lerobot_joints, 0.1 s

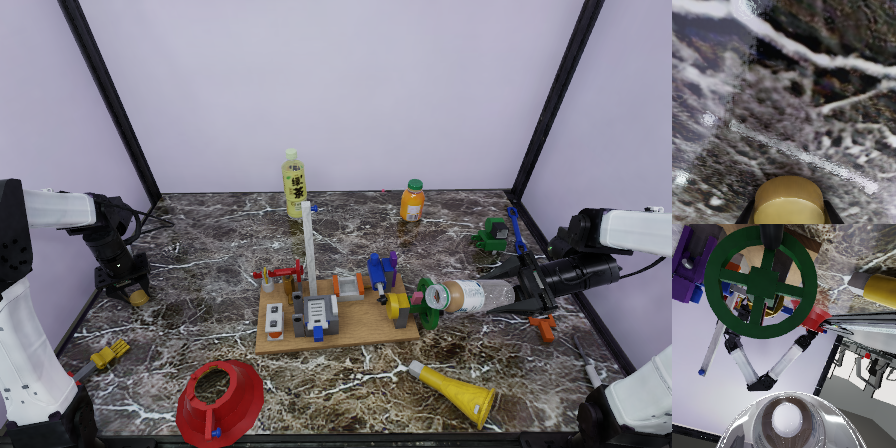R joints -5 88 52 -76 -67 44, 209 -268 158, -2 94 -35, -92 -15 -35, 52. L joints 10 109 70 -51 0 -19, 328 457 15, -1 -1 -100, 49 -87 0, 38. Camera -171 -6 653, 76 1 -65, 0 -100 -1
{"right_j1.pos": -5.3, "right_j2.pos": 87.8, "right_j3.pos": 51.8, "right_j4.pos": -75.7, "right_j5.pos": -67.1, "right_j6.pos": 43.9, "right_grip.pos": 54, "left_j1.pos": 10.2, "left_j2.pos": 109.1, "left_j3.pos": 70.5, "left_j4.pos": -51.3, "left_j5.pos": -0.1, "left_j6.pos": -18.5, "left_grip.pos": 39}

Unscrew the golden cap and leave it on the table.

{"right_j1.pos": -5.3, "right_j2.pos": 87.8, "right_j3.pos": 51.8, "right_j4.pos": -75.7, "right_j5.pos": -67.1, "right_j6.pos": 43.9, "right_grip.pos": 42, "left_j1.pos": 10.2, "left_j2.pos": 109.1, "left_j3.pos": 70.5, "left_j4.pos": -51.3, "left_j5.pos": -0.1, "left_j6.pos": -18.5, "left_grip.pos": 56}
